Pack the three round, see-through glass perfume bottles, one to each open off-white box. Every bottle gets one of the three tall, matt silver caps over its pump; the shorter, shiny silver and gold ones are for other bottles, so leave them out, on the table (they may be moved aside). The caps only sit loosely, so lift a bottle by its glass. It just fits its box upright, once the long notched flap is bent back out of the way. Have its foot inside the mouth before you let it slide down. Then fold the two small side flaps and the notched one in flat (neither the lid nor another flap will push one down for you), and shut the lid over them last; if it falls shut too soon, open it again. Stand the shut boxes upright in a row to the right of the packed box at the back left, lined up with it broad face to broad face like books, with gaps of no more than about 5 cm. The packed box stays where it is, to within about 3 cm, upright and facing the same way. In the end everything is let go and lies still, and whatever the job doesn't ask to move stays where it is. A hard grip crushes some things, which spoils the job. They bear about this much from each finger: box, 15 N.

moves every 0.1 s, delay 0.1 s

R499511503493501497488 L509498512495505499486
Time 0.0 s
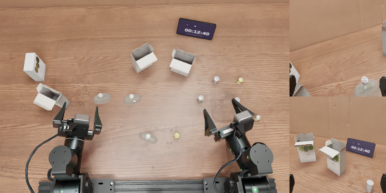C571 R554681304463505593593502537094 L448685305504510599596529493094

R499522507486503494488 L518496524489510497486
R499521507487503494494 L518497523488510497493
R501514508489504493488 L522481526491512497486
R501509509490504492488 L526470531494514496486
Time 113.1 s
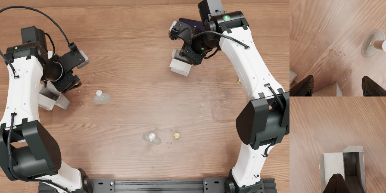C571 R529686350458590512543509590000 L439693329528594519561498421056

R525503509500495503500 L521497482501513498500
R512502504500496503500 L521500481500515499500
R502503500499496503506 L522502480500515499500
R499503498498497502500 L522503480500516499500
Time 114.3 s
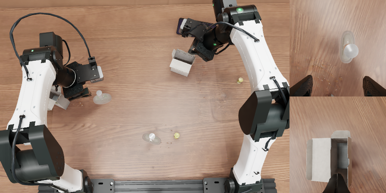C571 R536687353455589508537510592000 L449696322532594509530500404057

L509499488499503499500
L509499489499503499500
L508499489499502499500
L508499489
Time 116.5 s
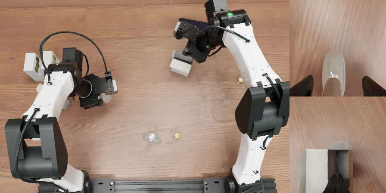C571 R532693355454588509538510592000 L459712320534594508523500403055

R494517496497501496500 L498512500497498501493
R494510498498501497500 L498511499497498501493
R494505501500500499500 L498511500497498501500
R494503502 L498510500497498501500
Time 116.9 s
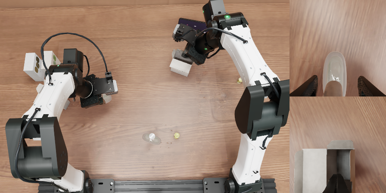C571 R532696354455589508538511592000 L459713320534594508523500403046

R494503502 L498510500497499501500
R494503501 L498508500
R494503501 L498505500
R495511501 L498502501500499501495
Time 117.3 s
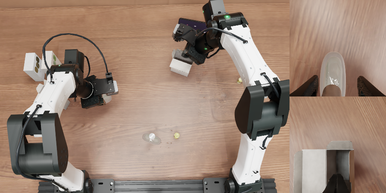C571 R531696355455589509538510592000 L459715319534594506523498403045

R496517502 L498501501500499501495
R496518498 L499500500500500501493
R493514499495500502500 L499500500500500500493
R490511501493500505500 L500500500500500500493
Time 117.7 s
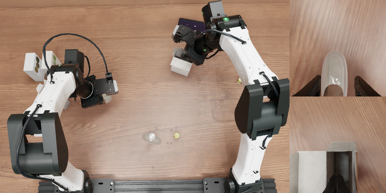C571 R531699355455589509538510592000 L458716320534594507524498403037

R490507503494500505500 L500500500500500500493
R491502505496500505500 L500500500500500500493
R492499505496500504500 L500500500500500500493
R492501504495500503500 L500500500500500500493
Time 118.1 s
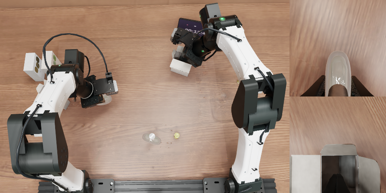C571 R530703354452588502537518591000 L458716320533594507524498403028

R493504504494500503500 L500500500500500500495
R493505504494501503500 L500500500500500500495
R494501505497501502500 L500500500500500500506
R495498505
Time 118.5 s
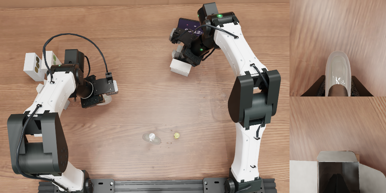C571 R529705354451587496537525590000 L458716320533594507524498403028

R496496505
R496496504
R496497504
R496498503
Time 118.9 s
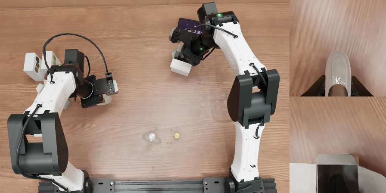C571 R529705355451587496537525590000 L458716320533594507524498403028

R497499502
R498500500
hold
hold
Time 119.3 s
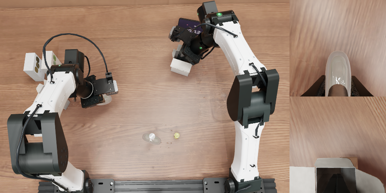C571 R528705356450586496537525589000 L458716320533594507524498403028

R505484500501499501500 L498481502502500500500
R511469501503498501500 L496463505504501500500
R513462504504498501500 L494453509505495501500
R513463505503498501500 L493446518510489501500
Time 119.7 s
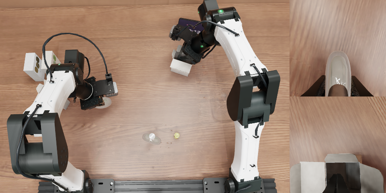C571 R528700354450586494537528589000 L458714317533594501524493403028

R508469493504499499514 L491449517510483501500
R502476482505499497507 L490455513508479500500
R501481476504500496500 L491464511507481500500
R497477470507500497505 L491467510506481500500
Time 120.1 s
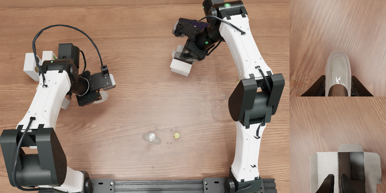C571 R530693352450586493536529589007 L457704319531595509537497407028

R493481463509500497509 L491467510506482500500
R492489454507500497505 L490466510506481500500
R496492464504500497500 L491468511507485500500
R497495465504501496509 L492467510508485500500
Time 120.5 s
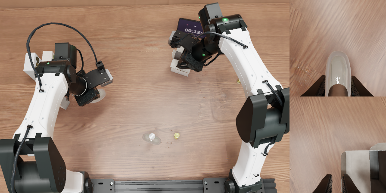C571 R526690341451587497535522591013 L456700319528595513551497414028

R497498464505501496509 L491467509507484500500
R495498455505501496505 L490465509507482500500
R497494466505501497500 L491468509507485500500
R498495467506502497509 L492467509508485500500
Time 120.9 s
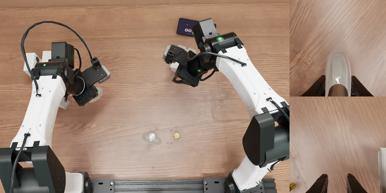C571 R523691329452588499534520592022 L454697319526595517563497422028

R497499465506502497509 L492466509507484500500
R495501456505501496505 L491463509507482500500
R498498467505502497500 L492467509508486500500
R499499468505503497509 L493467508508486500500
